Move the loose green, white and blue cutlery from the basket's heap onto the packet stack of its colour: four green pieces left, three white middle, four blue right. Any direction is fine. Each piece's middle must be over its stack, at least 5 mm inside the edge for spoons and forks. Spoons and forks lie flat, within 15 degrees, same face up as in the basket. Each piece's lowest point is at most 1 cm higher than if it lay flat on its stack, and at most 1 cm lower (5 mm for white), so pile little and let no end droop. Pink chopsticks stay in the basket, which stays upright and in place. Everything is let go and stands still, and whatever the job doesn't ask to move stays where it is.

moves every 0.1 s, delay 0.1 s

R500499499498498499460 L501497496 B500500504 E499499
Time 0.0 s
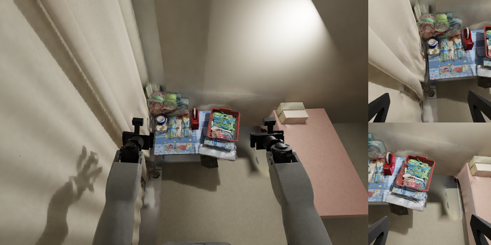C555 R591688362508562578599487500089e581656211 L450689364496564577599512496087e454656213 E500555

R497497499497495498460 L505494491
R499495499494491496460 L507489485
R501492499493488495470 L508488479
R503488500492486494486 L509485474501500500500
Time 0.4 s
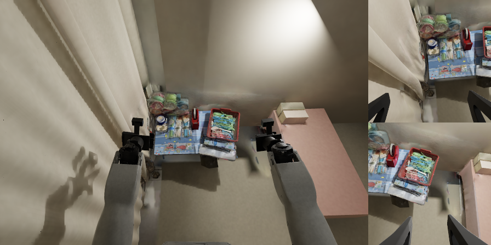C555 R590690360503567574599486509033e587655212 L451685360496563577599512495087e455656210 E500555

R505486500492485493500 L509483472
R506487500491485492500 L510483470
R505488499491485492500 L510483470500501499500
R505488499491485492500 L509482471
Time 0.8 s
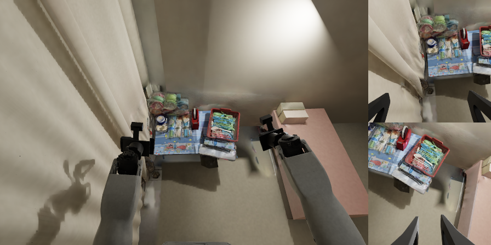C555 R590687359495577564593481531024e605650217 L453678350496562578599512495087e455655200 E500555

R506487500491485492500 L509483471501500500500
R506487500491485492500 L509483471
R506487501491485492500 L509483471
R501489500490486494500 L509482471501500499500
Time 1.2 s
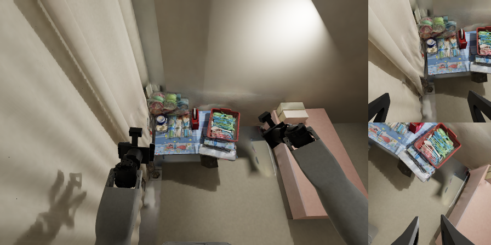C555 R593683358491585552581477553024e620643224 L456670340496561579599512496087e456653190 E500555

R491493497489485495500 L509481472
R498491498490485494500e527480525 L509482471
R512487502492486492500 L509482471
R510486502492486492500 L509481471501501500500
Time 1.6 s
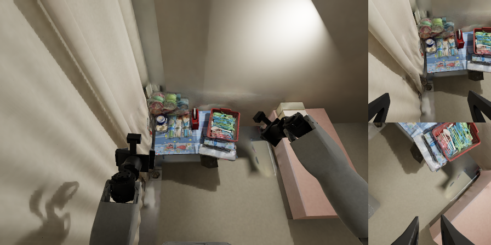C555 R590682355487593535567482572024e625639232 L458663330496561579599512496087e457650180 E500555

R506487501491485492500 L510482471
R506488501491485493500e516480526 L509483471
R507486502492485493500e510483524 L509482471501500500500
R505488502493487494500 L508482473
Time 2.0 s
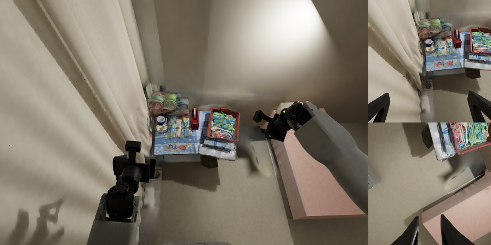C555 R593678355491598519548487587024e635630242 L461655319496559580599512496087e458646170 E500555

R498492498492487495500 L508485475
R503492501494491495500 L506489482
R504492503496493496500 L505490485
R502494501496494497500 L505492487
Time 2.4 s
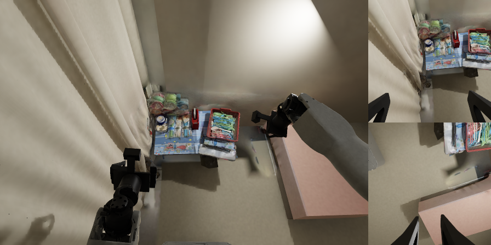C555 R592676354495600508533494594024e637625249 L463649311496559581599512496087e459642162 E500555

R501495500497494498500 L504493488
R500497499497495498500 L504495490
R500497499497497498500 L503496492501500500500
R500497499497497498500 L503496493
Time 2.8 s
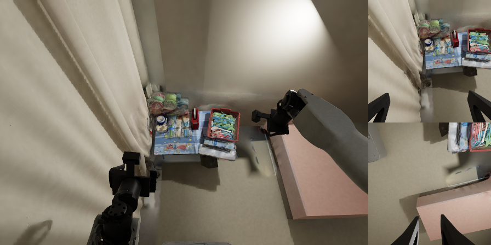C555 R593675354497600503526497596024e638622253 L464647307496559581599512496087e459640158 E500555

R500497500498496499500 L503496493
R500497499498496499500e507489508 L503494493
R501498498498497499500e508487507 L503495494
R502496500 L502498496
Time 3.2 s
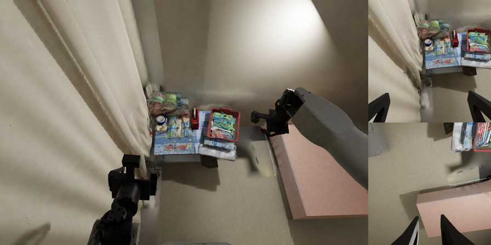C555 R592675353498600499521501598024e639620255 L464645305496558581599512496087e459639156 E500555

R503496504 L502500499
hold
hold
L502499499
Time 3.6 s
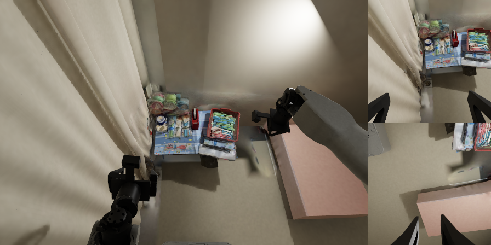C555 R593674353499600499521501598024e640618256 L464645304496559581599512496087e459638155 E500555

R498500499
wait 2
B505501500
B510501500
B515502500
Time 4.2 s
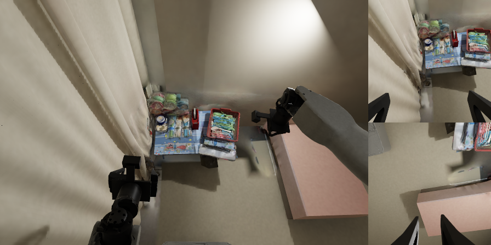C555 R593674353499600499521501598024e640618256 L465645304496559581599512496087e460638155 E500555

B518502500
B519503500
B520504500
B520504500
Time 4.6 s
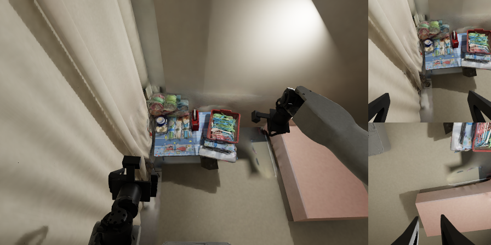C557 R593674348499600499519501598024e642618252 L465645297495559581599512498087e463638147 E500555

B520504500
B520504500
B520504500
B520504500
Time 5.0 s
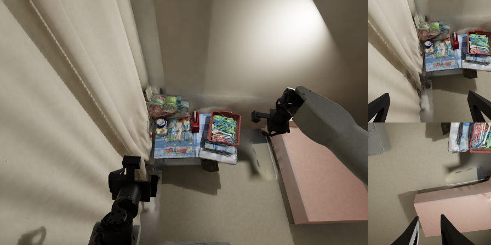C556 R590669350499600499520501598024e637614253 L461640300496559581599512496087e457633150 E500555

B520503500
B520503500
B520503500
B520504500
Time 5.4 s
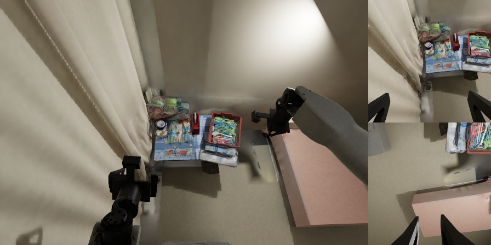C556 R585670355499600499520501598024e632614258 L457641305496559581599512496087e452634156 E500555

B520504500
B520504500
B520504500
B520504500
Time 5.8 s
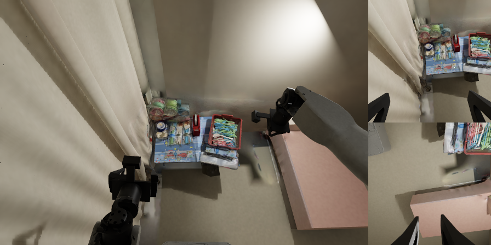C556 R588671354499600499520501598024e636616257 L460642304496559581599512497087e456635154 E500555

B520504500
B520504500
B520504500
B520504500
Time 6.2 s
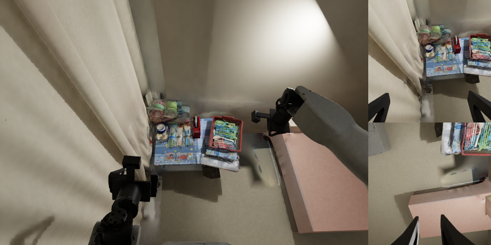C556 R590671352499600499520501598024e638615255 L462642301496559581599512497087e458635151 E500555

B520503500
B520503500
B520503500
B520504500
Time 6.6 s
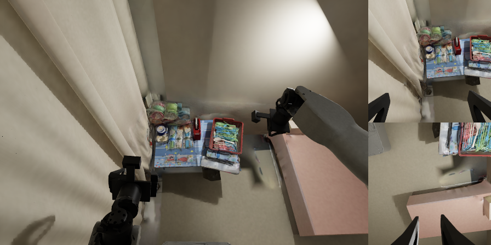C556 R593672356499600499521501598024e640616259 L464643307496559581599512496087e459636157 E500555

B520504500
B520504500
B520504500
B520504500
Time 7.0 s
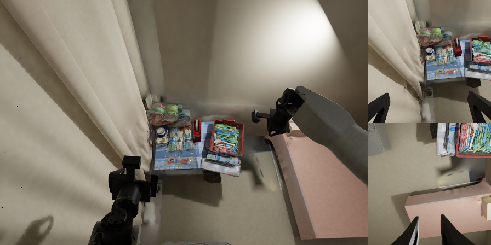C555 R590669354499600499521501598024e637613256 L461640305497559581599512495087e456633155 E500555

B520504500
B520504500
B520504500
B520504500
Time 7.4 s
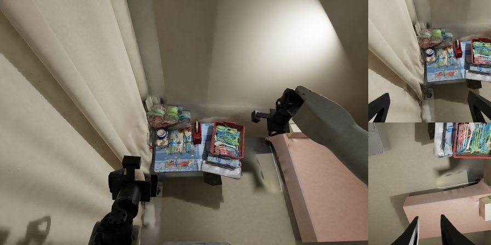C556 R589672352499600499520501598024e637616255 L461643301495559581599512497087e457636151 E500555

B520503500
B520503500
B520503500
B520504500
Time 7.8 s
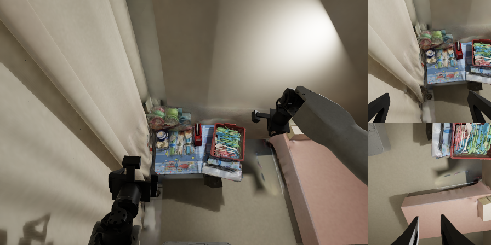C556 R586666351499600499521501598024e633610253 L457637302496559581599512496087e452629152 E500555

B520504500
B520504500
B520504500
B520504500
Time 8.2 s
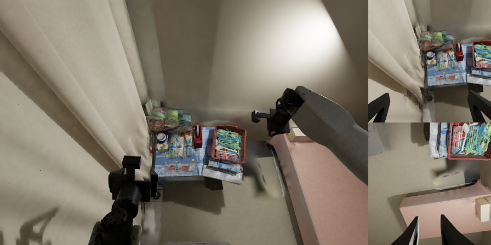C556 R587670352499600499520501598024e635615255 L459641301495559581599512497087e456634152 E500555

B520504500
B520504500
B520504500
B520503500
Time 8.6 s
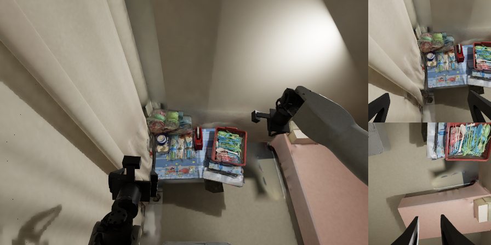C556 R589672353499600499519501598024e637616257 L461643302495558581599512497087e458636152 E500555

B520503500
B520503500
B520504500
B520504500
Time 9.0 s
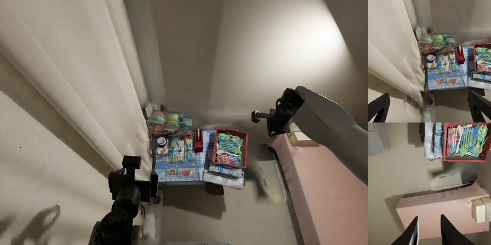C556 R588672354499600499521501598024e635616257 L460643305496558581599512496087e455636155 E500555

B520504500
B520504500
B520504500
B520504500
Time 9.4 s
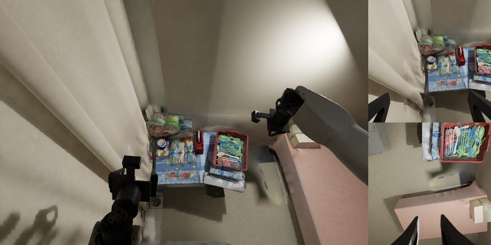C555 R588671353499600499520501598024e636615256 L460642302495558581599512497087e457635152 E500555

B520504500
B519504500
B519504500
B520503500
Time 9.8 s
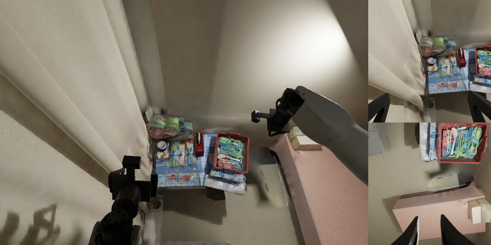C556 R591672351499600499520501598024e638616254 L463643302496558581599512496087e458636152 E500555

B520503500
B520503500
B520504500
B520504500
